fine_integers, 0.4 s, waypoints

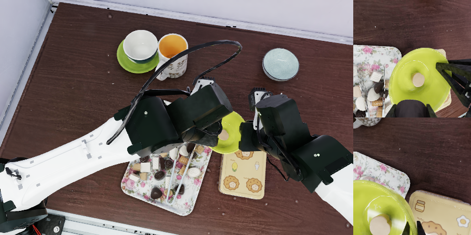R 337 -137 134, 39 31 -87, 24 -94 -23, 7. L 312 -45 188, 30 -42 -86, -14 -91 39, 32. Camera 147 2 753, 29 6 -95, 18 -98 0
33692,-13707,13443,-27792,-2651,-6191,732,31161,-4502,18778,26783,-1036,4612,3238

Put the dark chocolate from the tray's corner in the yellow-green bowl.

33691,-13707,13442,-27799,-2657,-6184,0,30069,-6636,18892,26160,-1295,4164,2142
